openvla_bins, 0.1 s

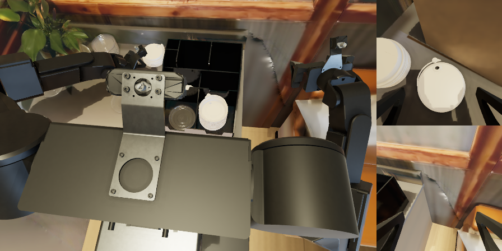R 334 -173 660, -10 -64 76, 99 -15 0, 99. L -147 -181 878, 66 3 75, 41 83 -39, 99. Base. Camera 773, -7 -40 -92

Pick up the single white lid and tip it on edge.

128 128 128 128 128 128 253 129 129 130 128 128 128 254 128 128 128
